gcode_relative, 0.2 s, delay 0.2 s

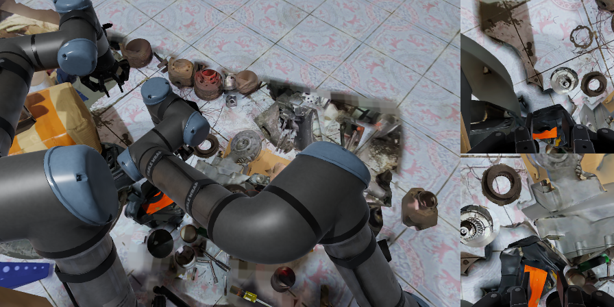R 577 162 264, -5 -8 -100, -63 -77 9, 35. L 692 358 427, -1 -1 -100, 48 -88 0, 38. Camera 74 -32 1254, 46 3 -89, 7 -100 0

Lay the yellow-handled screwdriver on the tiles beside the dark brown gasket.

T1 G91 G1 X-38.5 Y-25.8 Z16.2 A-1.0 B-0.6 C-4.6 S35.1
T2 G91 G1 X0.0 Y0.0 Z0.0 A0.0 B0.0 C0.0 S37.8
